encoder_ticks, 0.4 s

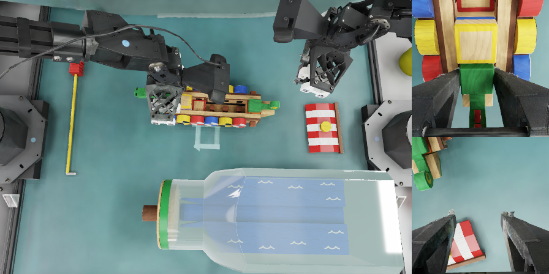R joints -24 -14 37 -1 56 -7, 127 -197 140, 8 16 -98, 96 -28 3, 40. L joints 13 16 15 0 58 15, 86 82 67, 0 1 -100, -100 5 0, 27. Camera -126 4 667, 21 -1 -98, 1 -100 1
1772,1891,2470,2034,2687,1963,40,2192,2228,2224,2050,2713,2224,27

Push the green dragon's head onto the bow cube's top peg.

1772,1891,2470,2034,2687,1963,40,2191,2248,2237,2053,2703,2219,0
